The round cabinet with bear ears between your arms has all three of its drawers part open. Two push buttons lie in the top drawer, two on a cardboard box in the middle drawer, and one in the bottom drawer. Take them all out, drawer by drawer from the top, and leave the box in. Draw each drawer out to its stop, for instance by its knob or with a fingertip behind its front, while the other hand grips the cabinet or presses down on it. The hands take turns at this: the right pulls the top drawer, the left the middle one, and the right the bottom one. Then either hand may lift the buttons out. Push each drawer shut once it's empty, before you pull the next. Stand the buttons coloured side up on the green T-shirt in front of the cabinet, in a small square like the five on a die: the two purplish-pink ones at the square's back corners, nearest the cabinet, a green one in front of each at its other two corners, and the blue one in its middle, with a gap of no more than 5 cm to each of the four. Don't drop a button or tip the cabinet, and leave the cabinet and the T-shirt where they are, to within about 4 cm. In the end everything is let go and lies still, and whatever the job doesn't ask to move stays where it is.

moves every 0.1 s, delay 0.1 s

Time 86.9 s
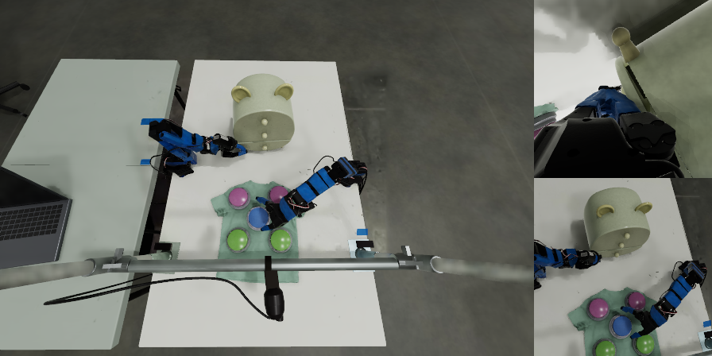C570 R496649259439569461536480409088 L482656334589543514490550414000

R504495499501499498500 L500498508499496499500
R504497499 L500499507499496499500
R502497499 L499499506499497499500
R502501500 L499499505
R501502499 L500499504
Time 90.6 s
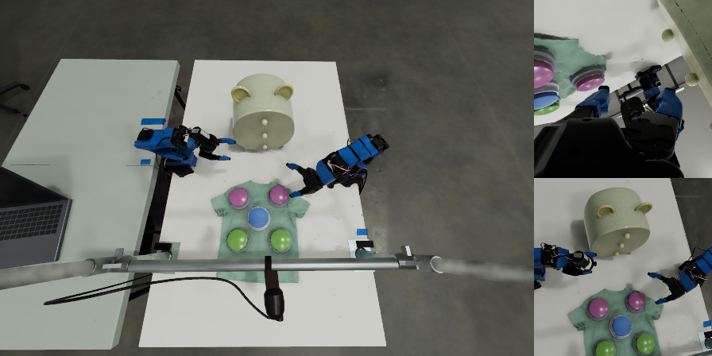C570 R519633284432566467525479406088 L471637317582557489462539416050

R503499507 L498492498
R501501504 L499495499
R501502503 L499497500
R501502503 L500497500
R501502503 L500497500
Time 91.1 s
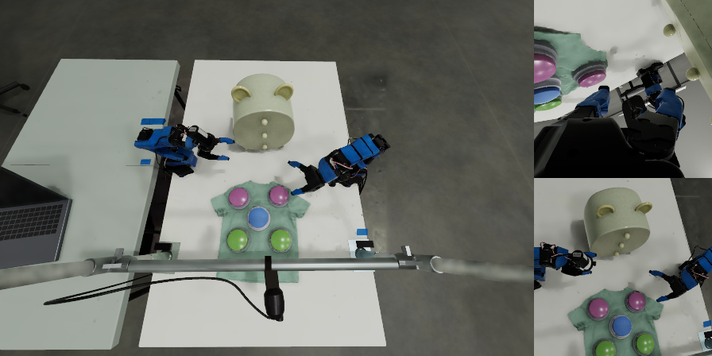C570 R520632285432565468525479405088 L470636317581557488461538416050

R500502503 L500497500
R500502503 L500496500
R501502503 L500497500
R501502502 L500497500
R500502503 L500496500
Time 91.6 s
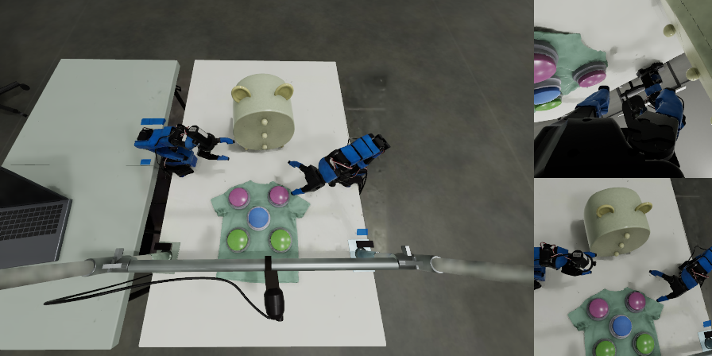C570 R520633285432565468525479405088 L470636317581557488461538416050

R500501503 L500497500
R501501502 L500497500
R500501502 L500496500
R500502503 L500497500
R500502503 L500497500
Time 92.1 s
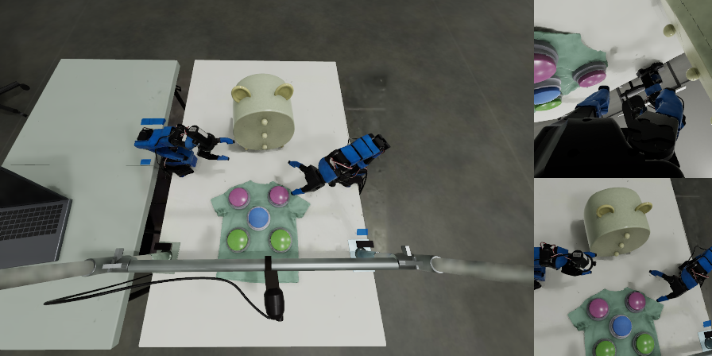C570 R520633285432565468525479405088 L470636317581557488461538416050

R500501502 L500496500
R500501502 L500497500
R500501503 L500497500
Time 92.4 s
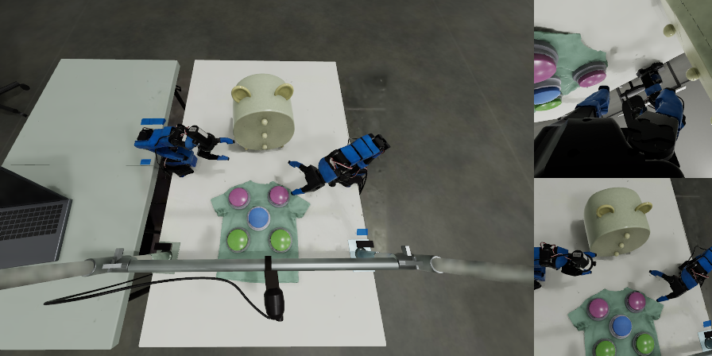C570 R520633285432565468525479405088 L470636317581557488461538416050

R500501503 L500496500
R501501502 L500496500
R501502502 L500497500
R500502503 L500497500
R500502503 L500497500
R500502502 L500497500
done
